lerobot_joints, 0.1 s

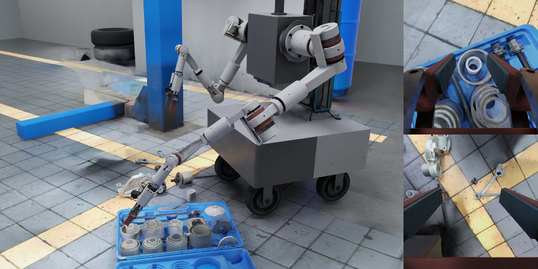R joints 113 -72 -80 -118 21 126 2, 396 -402 360, 28 1 -96, -1 -100 -1, 78. L joints 22 76 29 -49 -85 17 -15, 730 218 124, 47 -30 -83, -54 -84 0, 47. Camera 935 1620 980, -32 -88 -34, -94 34 0
{"right_j1.pos": 113.3, "right_j2.pos": -72.4, "right_j3.pos": -80.5, "right_j4.pos": -118.2, "right_j5.pos": 20.7, "right_j6.pos": 126.3, "right_j7.pos": 1.8, "right_grip.pos": 100, "left_j1.pos": 21.8, "left_j2.pos": 75.6, "left_j3.pos": 28.8, "left_j4.pos": -49.1, "left_j5.pos": -84.5, "left_j6.pos": 16.8, "left_j7.pos": -15.2, "left_grip.pos": 60}

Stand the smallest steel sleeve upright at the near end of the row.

{"right_j1.pos": 113.3, "right_j2.pos": -72.4, "right_j3.pos": -80.5, "right_j4.pos": -118.2, "right_j5.pos": 20.7, "right_j6.pos": 126.3, "right_j7.pos": 1.8, "right_grip.pos": 100, "left_j1.pos": 21.8, "left_j2.pos": 75.6, "left_j3.pos": 28.8, "left_j4.pos": -49.1, "left_j5.pos": -84.5, "left_j6.pos": 16.8, "left_j7.pos": -15.2, "left_grip.pos": 59}
